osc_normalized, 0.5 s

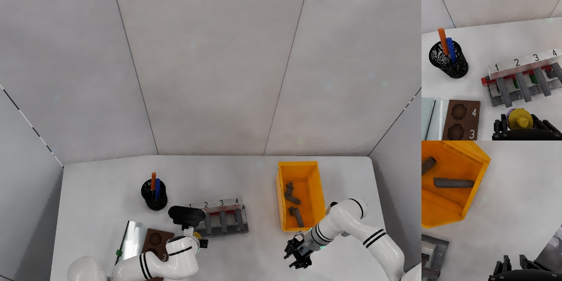R 306 -196 126, -16 30 -94, -89 -45 0, 24. L 373 97 141, 34 -6 -94, -18 -98 0, 40. Camera 56 58 1359, 48 -2 -88, -3 -100 0

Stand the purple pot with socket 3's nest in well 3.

[0.000, 0.000, 0.000, 0.000, 0.000, 0.000, 0.18, 0.044, 0.353, -0.032, 0.006, -0.003, 0.376, 1.00]
